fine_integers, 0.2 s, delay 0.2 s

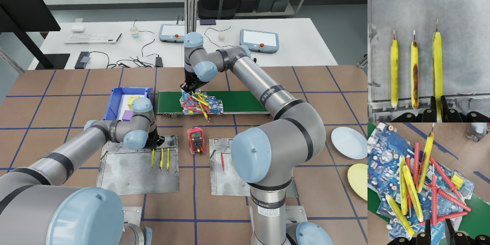R 667 3 172, 0 0 -100, -58 82 0, 22. L 396 204 61, -17 0 -99, 0 100 0, 9. Camera 48 39 930, 50 1 -87, -1 -100 -1
66749,260,17160,-9481,29916,-41,2160,39621,20388,6090,14,-29700,40,937

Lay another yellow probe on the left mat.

66738,495,10003,-9461,29919,-45,2203,39667,20491,2412,248,-29701,-41,0
